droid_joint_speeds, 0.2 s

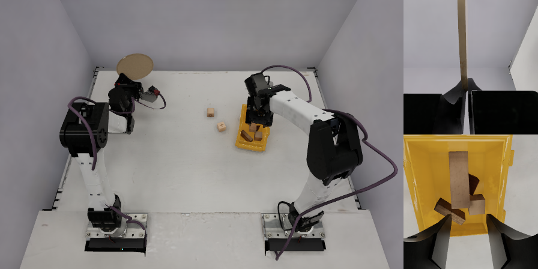R joints 19 105 76 -41 18 30, 372 -208 95, 39 -17 -90, -19 -98 10, 48. L joints 0 123 57 67 2 94, 562 340 159, 100 -1 -2, -2 0 -100, 5. Camera -115 15 870, 49 0 -87, 0 -100 0

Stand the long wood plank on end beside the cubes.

[0.00, 0.01, -0.02, 0.02, 0.00, 0.01, 0.48, 0.00, 0.00, 0.00, 0.00, 0.00, 0.00, 1.00]
